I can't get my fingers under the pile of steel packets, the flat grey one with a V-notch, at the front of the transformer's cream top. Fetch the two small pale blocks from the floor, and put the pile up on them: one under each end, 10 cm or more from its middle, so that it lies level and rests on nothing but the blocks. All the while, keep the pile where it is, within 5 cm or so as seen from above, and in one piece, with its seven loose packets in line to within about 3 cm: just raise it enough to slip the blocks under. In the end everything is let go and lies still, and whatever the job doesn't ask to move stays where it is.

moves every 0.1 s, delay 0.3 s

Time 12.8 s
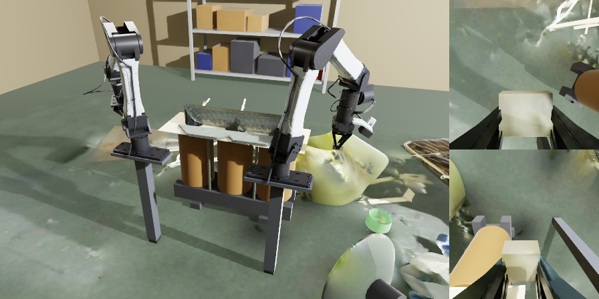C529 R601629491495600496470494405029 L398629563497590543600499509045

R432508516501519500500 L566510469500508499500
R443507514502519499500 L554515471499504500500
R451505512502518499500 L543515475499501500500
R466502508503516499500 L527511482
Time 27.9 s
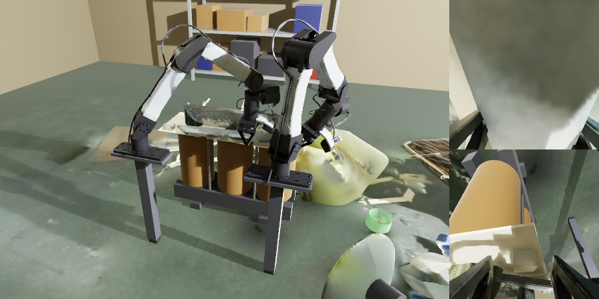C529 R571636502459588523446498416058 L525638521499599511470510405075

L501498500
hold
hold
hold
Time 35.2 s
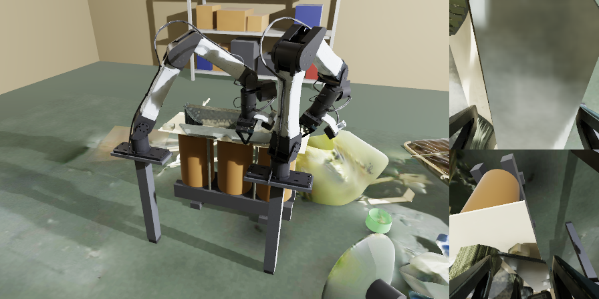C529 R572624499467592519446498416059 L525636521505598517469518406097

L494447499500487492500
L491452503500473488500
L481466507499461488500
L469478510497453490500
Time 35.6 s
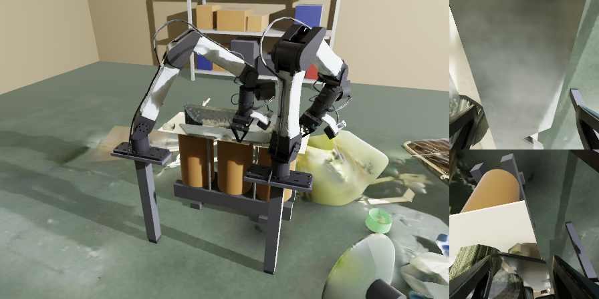C529 R572624499467592519446498416059 L519631520497599515469513406097

R494496502500493498500 L458486513496449492500
R488493503501486496500 L456488513495448492500
R477487506502474493500 L457488511496447492500
R468481509505465489500 L458488511496447491500
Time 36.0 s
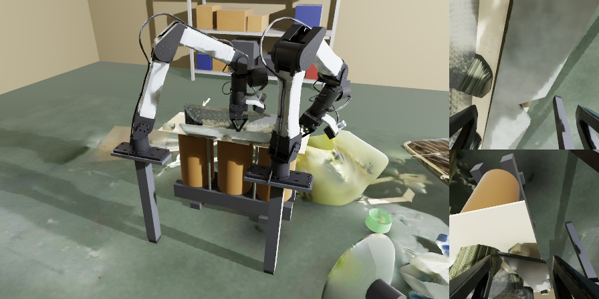C529 R572624499467592519446498416059 L512621522501599515504515401097

R464479512507458486500 L458489510496447491500
R463479512508456485500 L458491511495447492500
R461485511507455485500 L458492511495448492500
R461488510507454485500 L458494511495448492500
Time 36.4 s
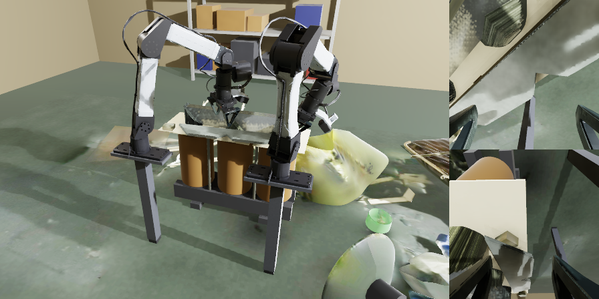C529 R564621501468594511470501405059 L497619527499599513555511417097

R460491509506454485500 L452496512492450491494
R460493510507455485500 L448497513489451490494
R459494511507455485500 L445499514486452490491
R459495512507455485500 L447501513484454489494
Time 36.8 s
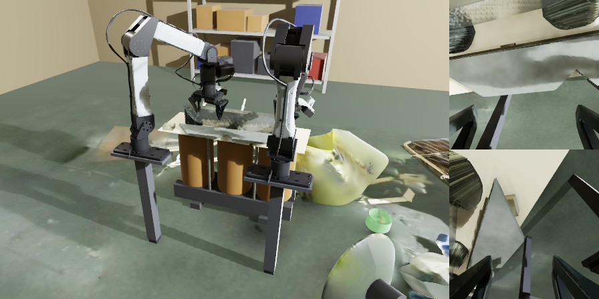C529 R550617506477597504519508402059 L483618532500600508590503457096

R459497515507455485500 L449503513484456488490
R459500515506455485500 L450503513485457487493
R460501516506455486500 L451503514486458487490
R461501517506454487500 L452503514486458487493
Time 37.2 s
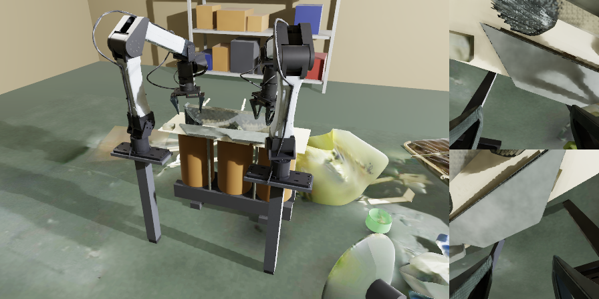C529 R534615509489599501565508425059 L463618539506600497599494511084

R463502517505453489512 L455508514485459487491
R463502516503451491512 L458510516485459487493
R463502516502450493515 L468515517488461487493
R462503516501449495510 L476520516490463488500
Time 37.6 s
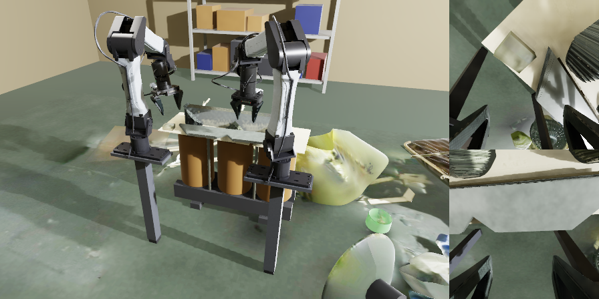C529 R520616515500600503593501464062 L444620545520597488580491559071

R461504515501448495513 L486525513492467490500
R459505515500447495509 L492529508491469491500
R458507515500447495514 L498525501491475492500
R460509515500447495510 L501520498492480493500
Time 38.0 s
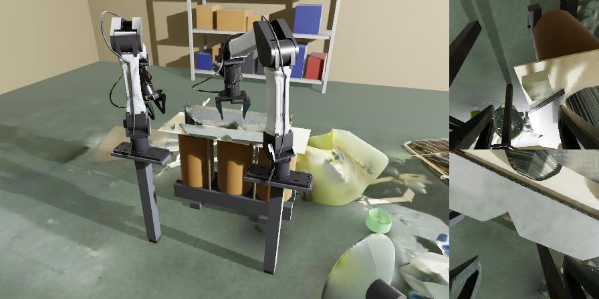C529 R507617521503600505599496512082 L431627550535593486548495588063

R464513515499448495505 L502510499496487495500
R466516514499449495500 L503505499498492496500
R472517512499454495500 L502502499499495497500
R476516509499459496500 L502502499499497497500
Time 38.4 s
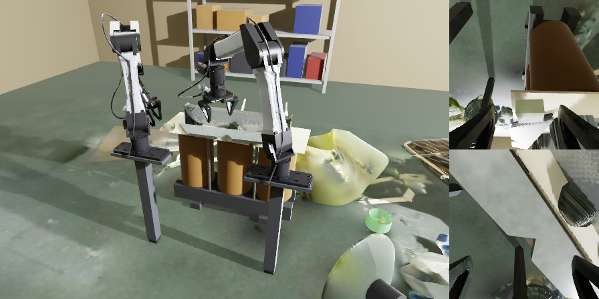C529 R494620527503600506581494559097 L429635551543590488525501597063

R481512507500468497500 L502501499499497497500
R485509506501475498500 L502502499500498497500
R489505502501483499500 L501502499
R492503499501489499500
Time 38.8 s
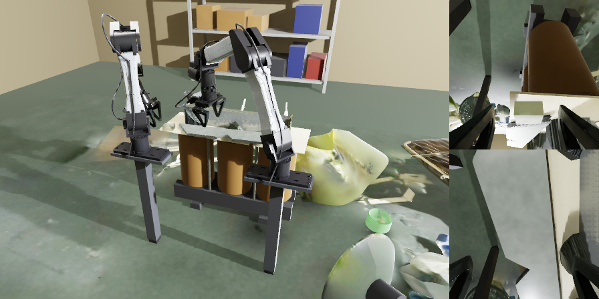C529 R487625532504600505549493587097 L429635551544589489522501598063

R493502498500493499500
R493501498500495500500
R493502497500496500500
R494502496500497499500
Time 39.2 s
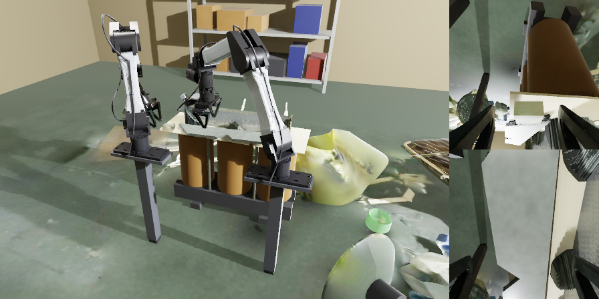C529 R485627534504600506536493593097 L429635551546588489520501598063

R495502496
R497502498
hold
hold
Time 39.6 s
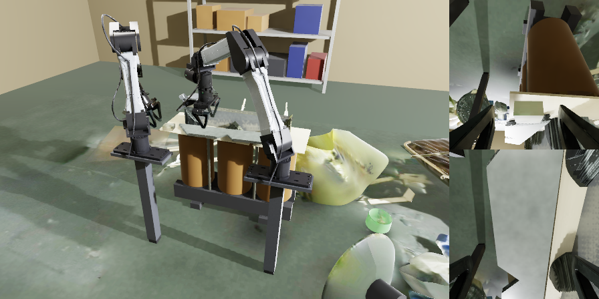C529 R484627533504600507533492594097 L430635551546588490520501598063

hold
R500507501
R499513502
R501519500
R504523497
R507524494497501498500
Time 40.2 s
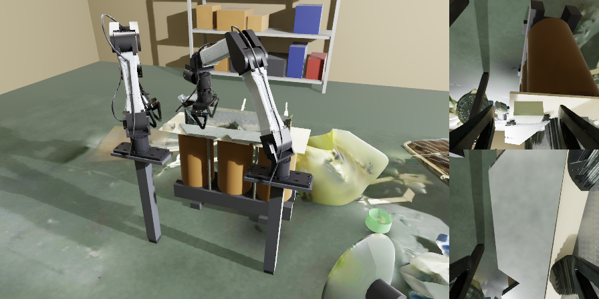C529 R483627534503600508532491594097 L430635551546588490520501598063

R508524493496501498500
R509524493496501498500
R509523493496501498500
R509523492496500497500
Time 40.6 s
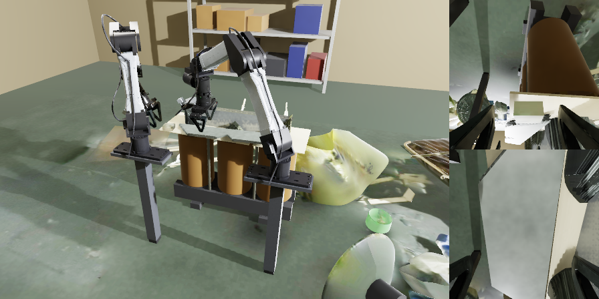C529 R481632536502599510532490594097 L430635551546588490520501598063

R509523493496500498500
R509523493496500498500
R509522492496501498500
R509518492496501498500
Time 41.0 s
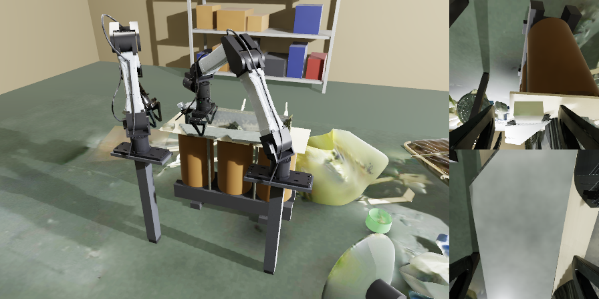C529 R481637536502599510532490594097 L429635551546588490520501598063

R510513492496501498500
R509510492497501498500
R509509492497501498500
R509508492497501498500
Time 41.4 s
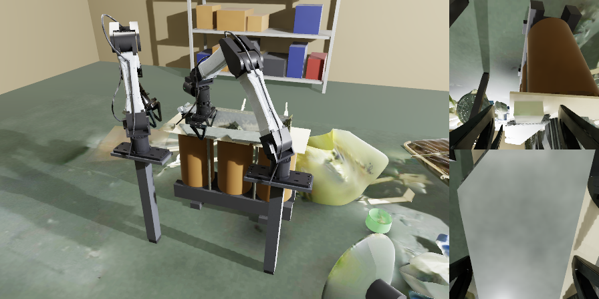C529 R481641536502600510532490594097 L429635551546588490520501598063

R509508492497501498500
R507506494497501499500
R505503497
R505503497
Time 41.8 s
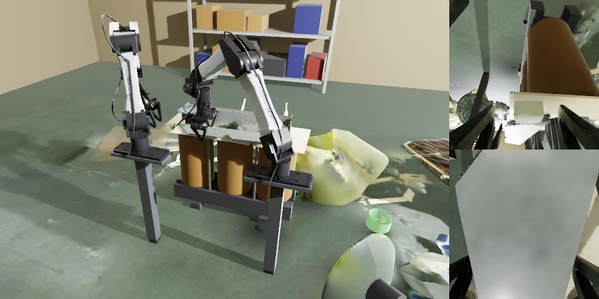C529 R482642535503600508531491594097 L429635551546588490520501598063

R505503497
R505503497
R505503497
R505503497
R505503497
R505503498
R505503498
R505503498
R505501499499501499489
R505500499499501499489
R504500498499500499487
R502499497498500500492
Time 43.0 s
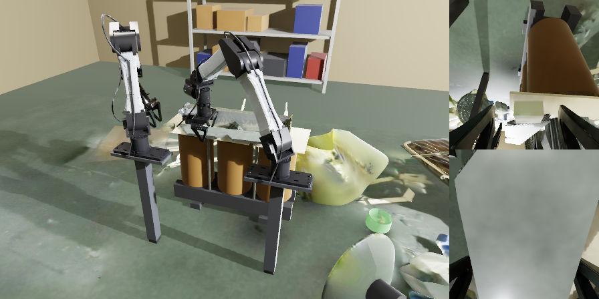C529 R482642535503600509531491594095 L429635551546588490520501598063

R502499496498500500488
R501498497498500500491
R501498496498500500460
R500497496498500500460
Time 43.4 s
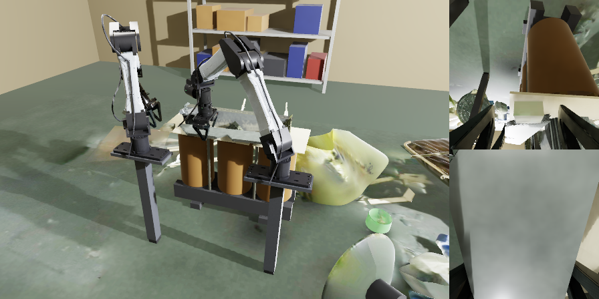C529 R483642536504600509531490594078 L429635551546588490520501598063

R500497497497501501460
R500497497496501501490
R500494497494500502490
R499492497492500502490
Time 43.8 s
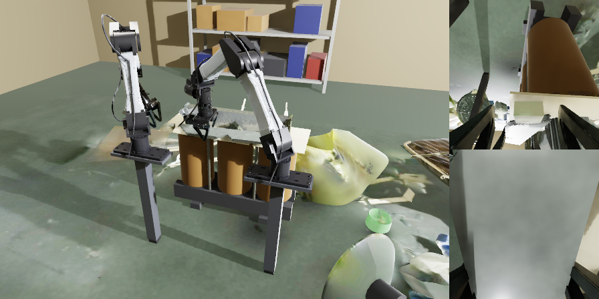C529 R483642536504600509531490594076 L429635551546588490520501598063

R499489498494500502490
R498486499496501501490
R498483500
R498479502
R498477504
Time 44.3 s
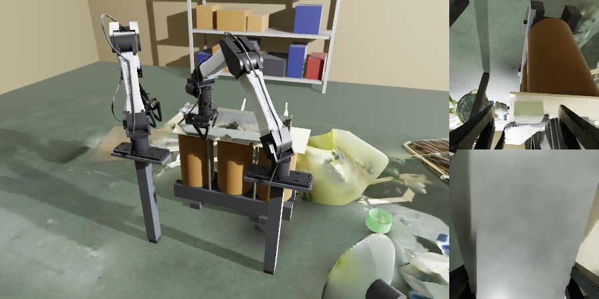C529 R483642535502600503531496595076 L429635551546588490520501598063

R498476507502502501490
R499476510503504501490
R499477512504505501490
R499477513505505501490
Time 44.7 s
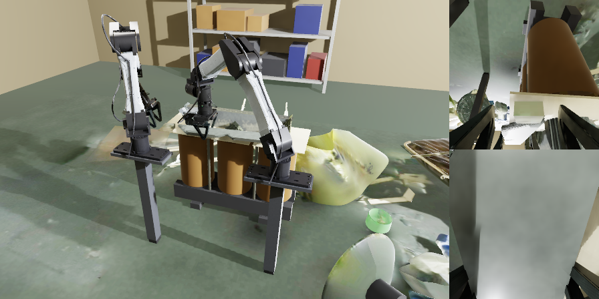C529 R482641534503600499529501596076 L429635551546588490520501598063

R500477514505506502490
R500477514505506502490
R499477513505505502490
R500477514505505502490
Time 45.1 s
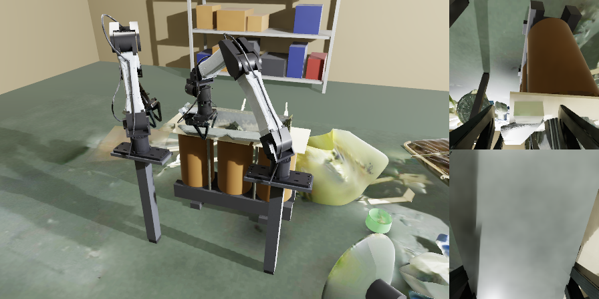C529 R482641533503600497529502596076 L429635551546588490520501598063

R500477514505506502490
R500477514505505502490
R499478513506505502490
R498479513507505501490
R494480513507504502490
R491482511507502503490
R490485508506500504490
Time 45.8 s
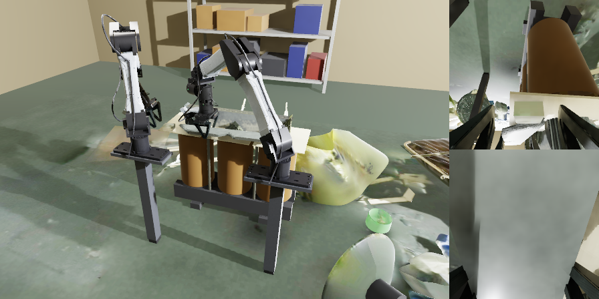C529 R484640533504600495532504595076 L429635551546588490520501598063

R490487504504499504490
R490488503504498504490
R491488503503498504490
R492488503503498504490
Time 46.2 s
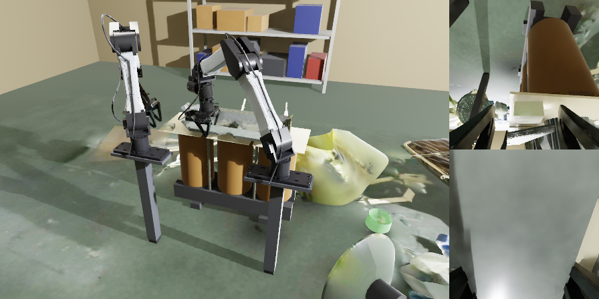C529 R485639536505600498535500594076 L429635551546588490520501598063

R493488503503498504490
R493489503503498503490
R494490503503498503490
R495494502502498502490
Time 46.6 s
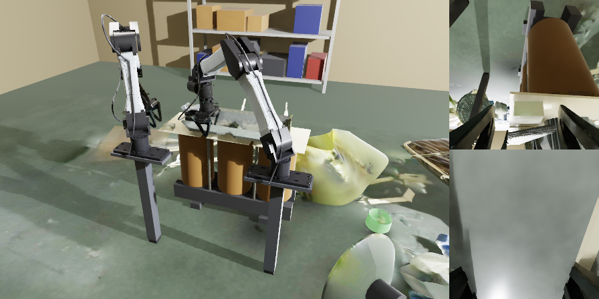C529 R485639536505600498536500593076 L429635551546588490520501598063

R497497501
R497499501
R498500501
R498500501
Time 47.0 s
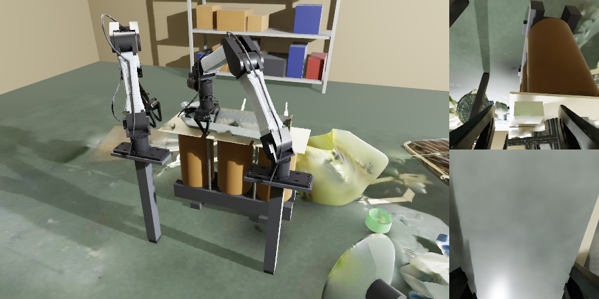C529 R484636536503600500536499593076 L429635551546588490520501598063

R498500501
R498500501
R498500501
R498500501
R498500500
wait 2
L504502501501501500476
L508505501503502500476
L511506500503503499470
L514505499503503498480
L520502498503502498491
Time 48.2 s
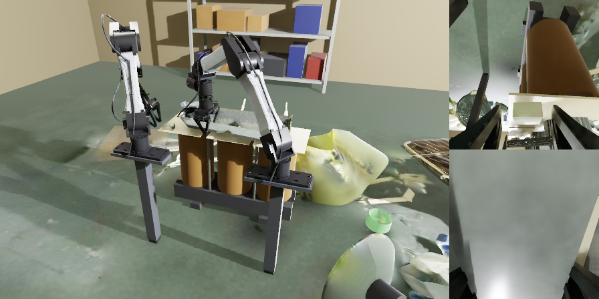C529 R484636536503600500535499593076 L429636552546588491520500598044

L526499496
L531495495
L534493495
L534494494500498497500
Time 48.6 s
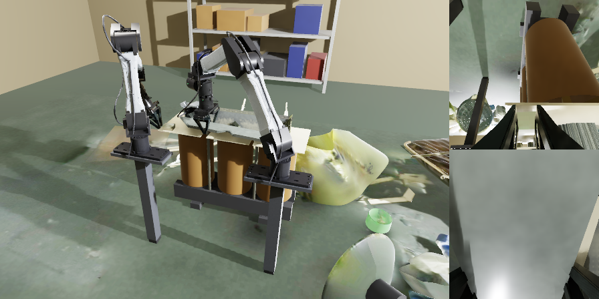C529 R484636536503600500535499594076 L432639551545589492523497597020

L533494494499497498500
L533494494499497498500
L532494493499497498500
L528494494499496498500
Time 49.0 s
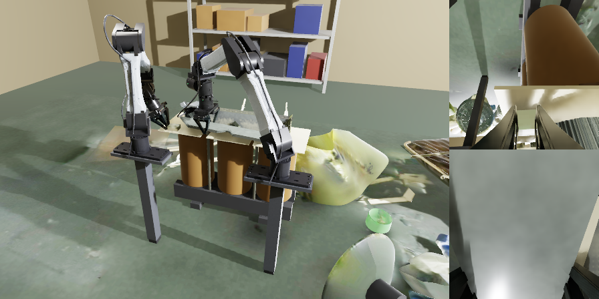C529 R484636536503600500535499594076 L441639549545589492526496597020

L526494494499496498500
L518494496499497498500
L511494497499497498500
L493492502500498500500
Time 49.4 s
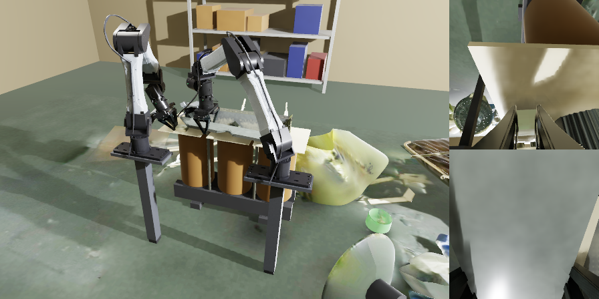C529 R484636536503600500535498594076 L450639547545589492525496597020

L479491506500499501500
R500500499 L467483510501500503511
R500500498 L460476518503501505511
R499500497500498500490 L463468518504503506525
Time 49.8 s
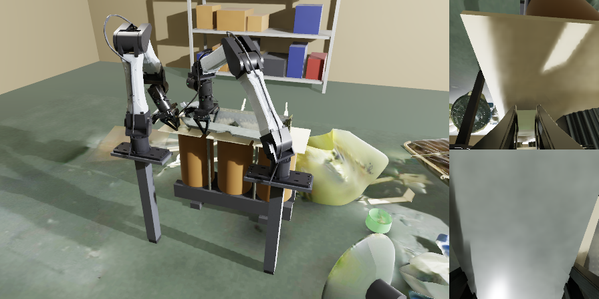C529 R484636536503600500535498594076 L451639546545589490523499597020

R499500495 L467463517504504507520
R500502495 L475467514505505506518
R502504494 L480471514506504505510
R506508493 L488480510505503504505
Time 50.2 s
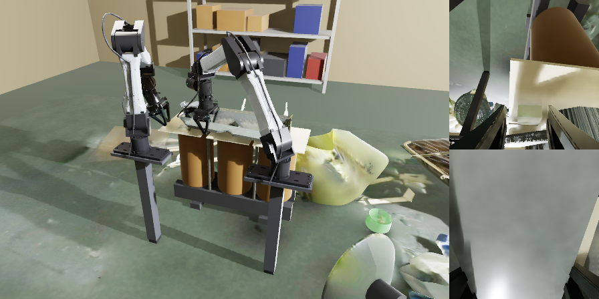C529 R483636536503600501535498594076 L439632548541590488520504598045

R509512492498501498490 L493485508505502503500
R510514491498501498490 L497489506505502502500
R511516491498501497490 L498489506504501501500
R511517490498501497490 L498489506504501501500
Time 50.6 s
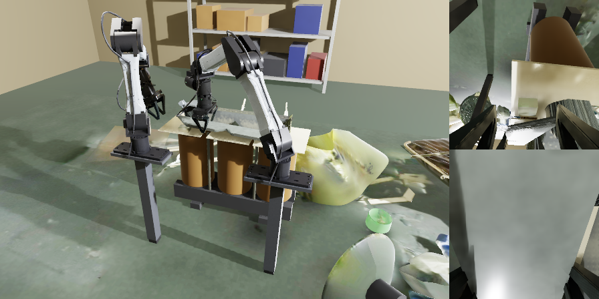C529 R482635537502600503532497595076 L434626550538592488522504598059

R512516490497501497490 L498489506504501501500
R512514490497501497490 L498491506504501501500
R512512491497502497490 L499494503
R512512491497502496490 L500497501
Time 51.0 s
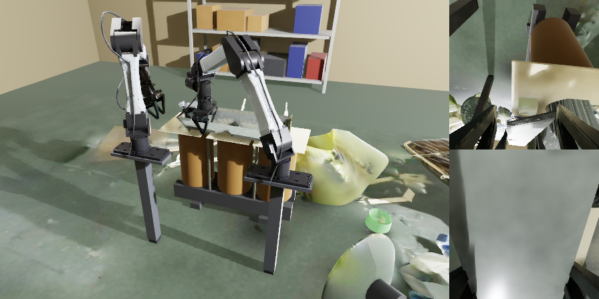C529 R482637537501600505532496595076 L434626551537592488523504597059

R512511491496502496490
R512511491496502496490
R511511491496502497490
R511510492496502497490
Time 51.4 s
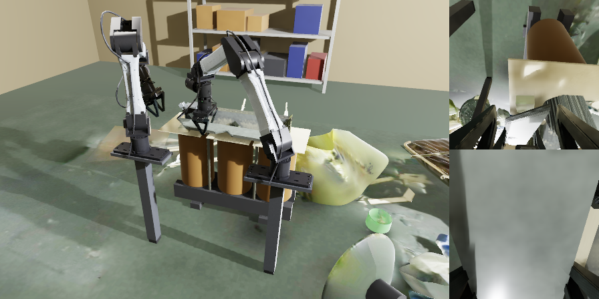C529 R482637537500600505532495595076 L433624552537593490523501597059

R509508493497502497490
R509506496497503497490
R509505498498504497490
R508504500499504498490
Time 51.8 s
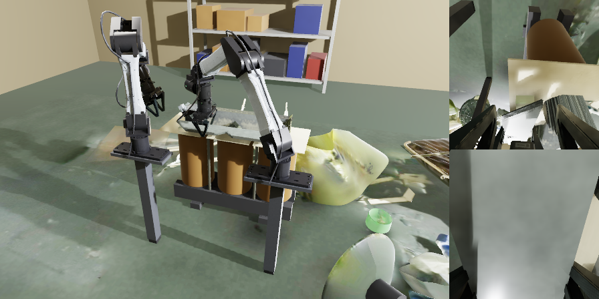C529 R481638535501600504529496596076 L433624552537593490523501597059

R508504500499504498490
R508504500499504498490
R507504500499504498490
R507504500499503498490
R507504500499503498490
R507504499499503498490
R506504499499503498490
R505504499499503498490
R504503499499502498490
R503503499
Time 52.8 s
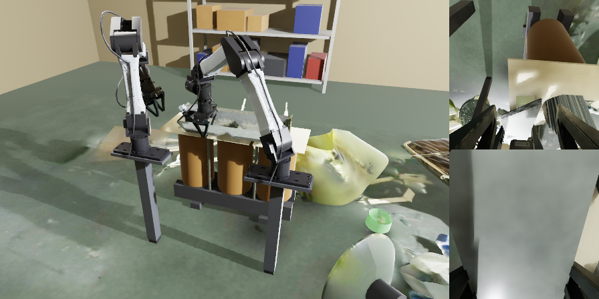C529 R482639535501600504530496595076 L433624552537593490523501597059

R503503499
R502503499
R502503499
R502503499
R501503499
R501503499
R500503499
R500503499
R499503499
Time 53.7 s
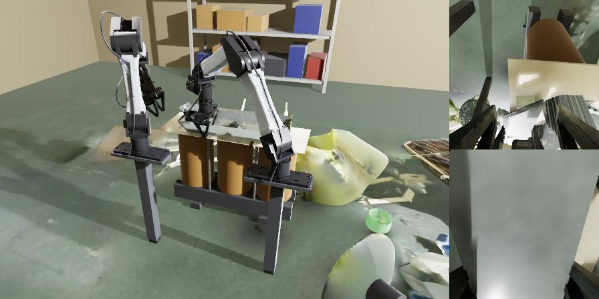C529 R483639535501600503531496595076 L433624552537593490523501597059

R498503499
R497503499
R496503499
R496502499
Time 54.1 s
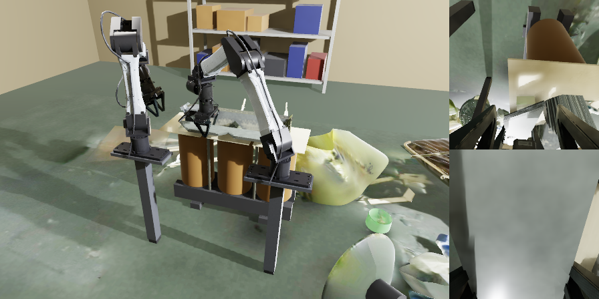C529 R484639535503600503532496595076 L433624552537593490523501597059

R496502499499499501523
R496502499499499501523
R496502499500498502519
R492503501500496503500
